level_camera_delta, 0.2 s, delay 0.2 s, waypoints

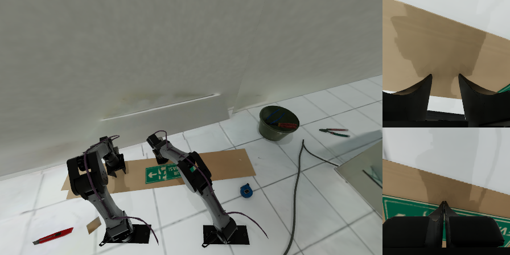R -171 875 462, -17 92 35, 92 1 40, 0. L -423 879 388, -2 100 5, 91 0 42, 50. Camera 895, 0 76 65, 100 -1 0

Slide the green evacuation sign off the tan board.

R527504461498504498500 L502505498500501500499
